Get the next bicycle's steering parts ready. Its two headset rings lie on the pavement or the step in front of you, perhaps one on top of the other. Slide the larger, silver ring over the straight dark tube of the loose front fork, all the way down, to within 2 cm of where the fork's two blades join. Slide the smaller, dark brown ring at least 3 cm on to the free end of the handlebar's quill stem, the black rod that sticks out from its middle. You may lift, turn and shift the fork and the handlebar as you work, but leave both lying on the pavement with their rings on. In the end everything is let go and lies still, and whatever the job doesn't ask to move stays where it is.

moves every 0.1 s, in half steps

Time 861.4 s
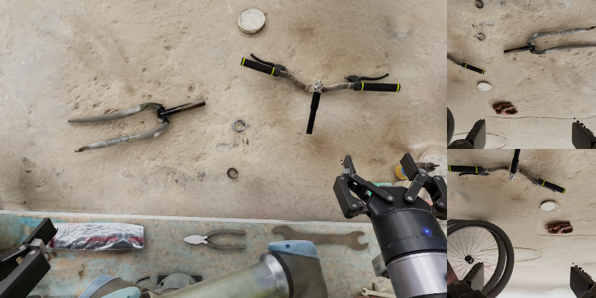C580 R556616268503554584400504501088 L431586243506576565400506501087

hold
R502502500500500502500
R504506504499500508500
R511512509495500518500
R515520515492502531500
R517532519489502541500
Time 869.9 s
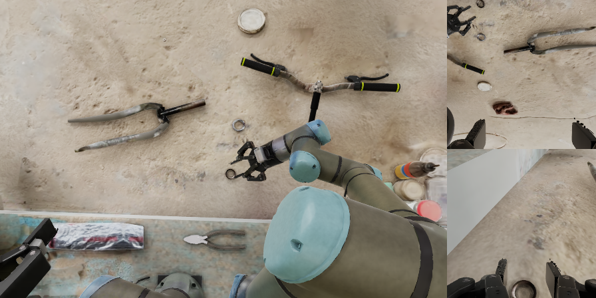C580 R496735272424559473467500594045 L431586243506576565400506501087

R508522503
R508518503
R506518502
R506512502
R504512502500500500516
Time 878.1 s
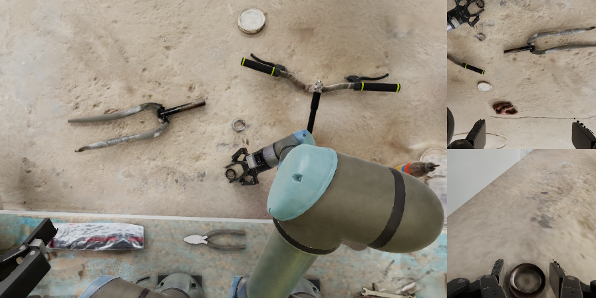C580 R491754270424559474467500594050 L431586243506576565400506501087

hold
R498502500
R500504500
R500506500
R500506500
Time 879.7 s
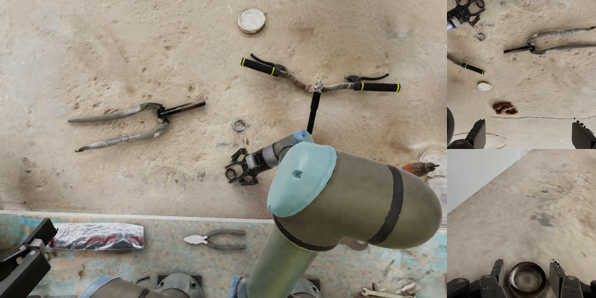C580 R491755270424559473467500594050 L431586243506576565400506501087

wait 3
R500498500
R498500498
R498500498500500500460
R498500500500500500460
R498500500500500500460
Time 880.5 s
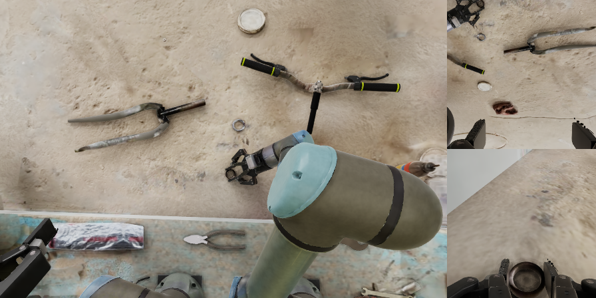C580 R491755270424559474467500594038 L431586243506576565400506501087

R498500500500500500462
R498500500500500500462
R500500500500500500462
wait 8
R500458500
R500416500
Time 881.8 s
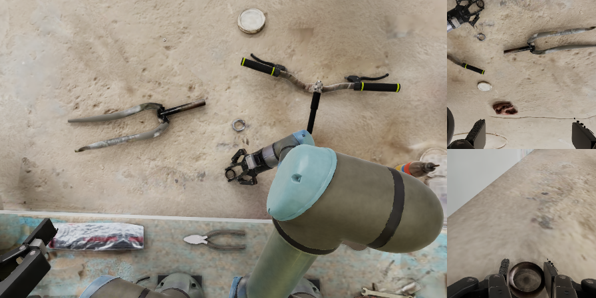C580 R491751270424559473467500594038 L431586243506576565400506501087

R500384500
R500384500
R500384500
R500384500
R500428502
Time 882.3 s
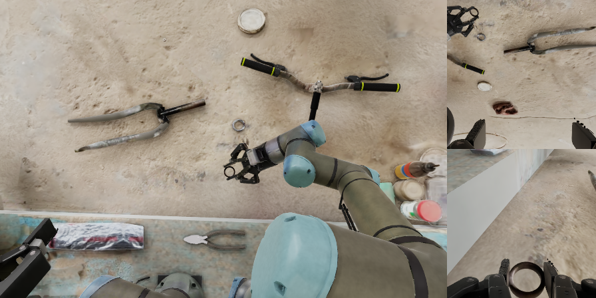C580 R491725270424559474467500594038 L431586243506576565400506501087

R500468502
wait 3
R500500502498500500490
R504502504496502498490
R510504507492506495490
R519508509487510491490
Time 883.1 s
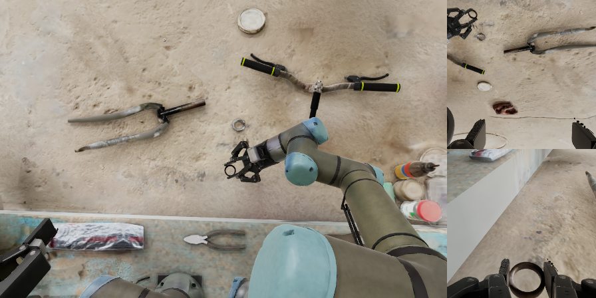C580 R492724271424560473469504595038 L431586243506576565400506501087

R527508514481512487490
R531510518477514483490
R537512522475516482490
R542514523473520478490
R548514525470524476490
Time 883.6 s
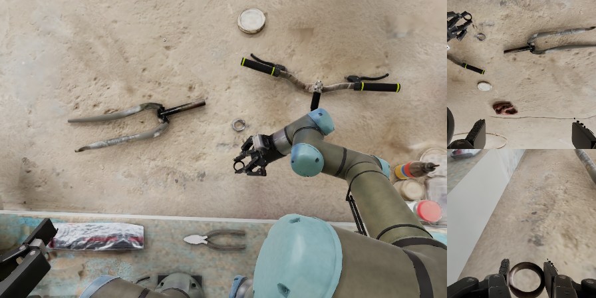C580 R500726275429565471484525596038 L431586243506576565400506501087

R552514527466526472490
R558514528466528472490
R562514530464530470490
R564514530464534468490
R568514532464536466490
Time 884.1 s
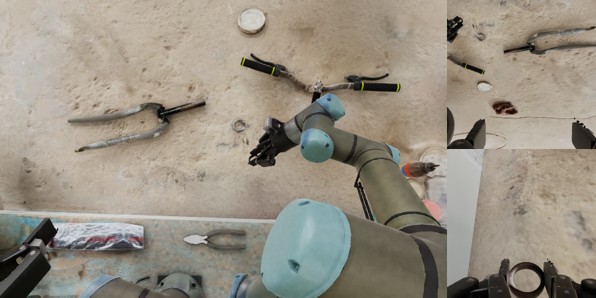C580 R513729282438572468514550585038 L431586243506576565400506501087

R570514532464536464490
R574512533463538462490
R574512533465540462490
R576510531467542462490
R576510529469542462490
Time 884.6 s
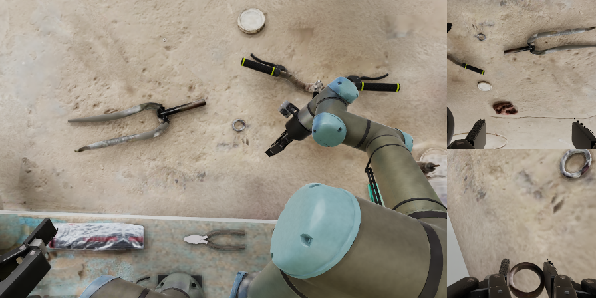C580 R529731289450579465554560559038 L431586243506576565400506501087

R578506529469542462490
R578506529471542462490
R576504527473542462490
R574504525476542463490
R572502523478540465490
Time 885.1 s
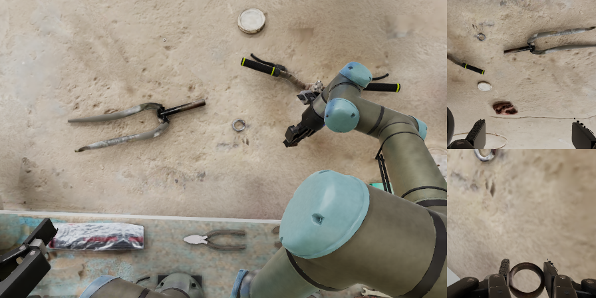C580 R547732296463585462584548524038 L431586243506576565400506501087

R568502522480538467490
R563502520482536467490
R557502518484534471490
R553500517486530473490
R547500513488526477490
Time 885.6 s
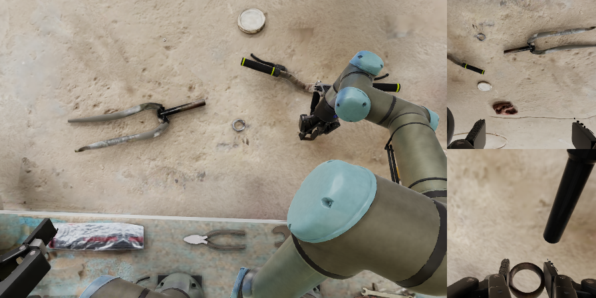C580 R560732300473587459596528495038 L431586243506576565400506501087

R541500511491522481490
R533500508493518484490
R522500507495512488490
R514500503497508492490
R506502502
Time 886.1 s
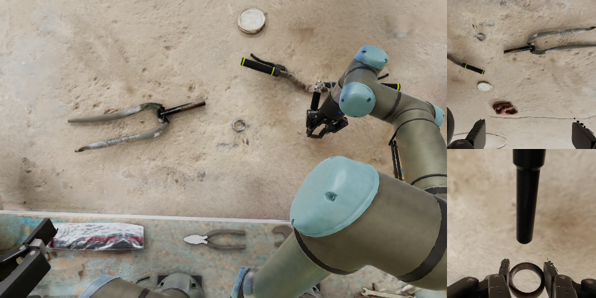C580 R566732302477588458597517483038 L431586243506576565400506501087

hold
hold
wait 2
R494526502
R482574507
R476592508
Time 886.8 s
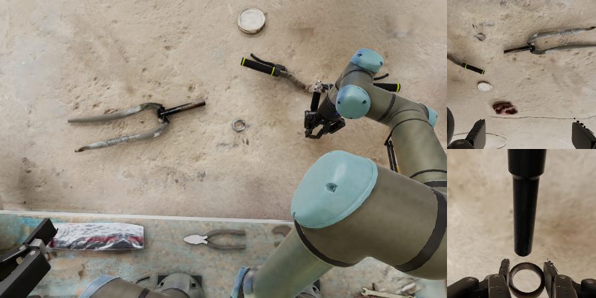C580 R564739302477588459597517482038 L431586243506576565400506501087

R480562505
R492518501
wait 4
R500498502
R500496504
R503494514
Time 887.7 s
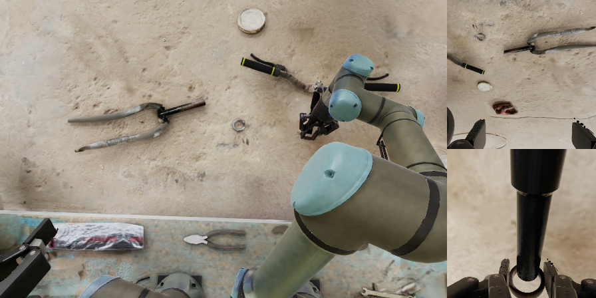C580 R563744303477588458597517482038 L431586243506576565400506501087

R506492526
R506494526
R503498520
R503500518
R506498526
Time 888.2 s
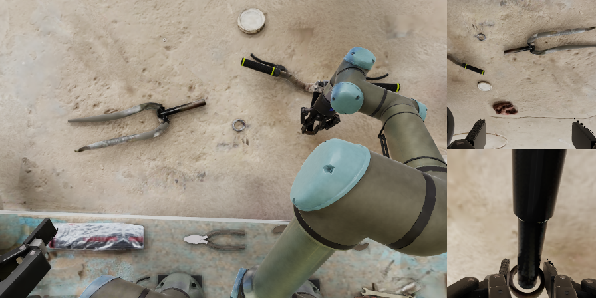C580 R564743308477588459597517482038 L431586243506576565400506501087

R506496530
R506494532
R506496532
R508496534
R506496534
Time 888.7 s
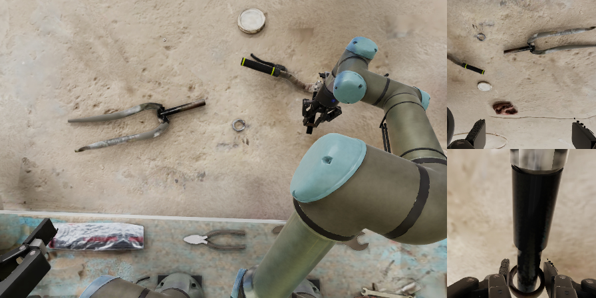C580 R565742315477588459597517482038 L431586243506576565400506501087

R506496532
R504498524
R505498516
R503498512
R503498510
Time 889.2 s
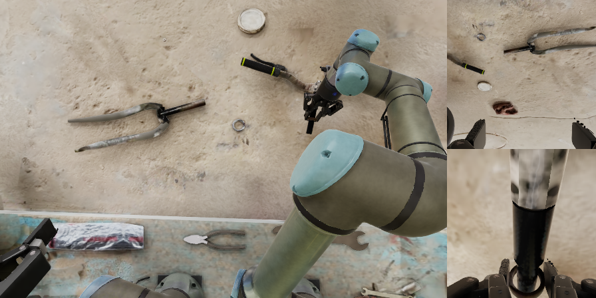C580 R566741319477588459597517482038 L431586243506576565400506501087

R500500506500500500516
R500500502500500500516
R500500500500500500516
R500498500500500500513
R501466482
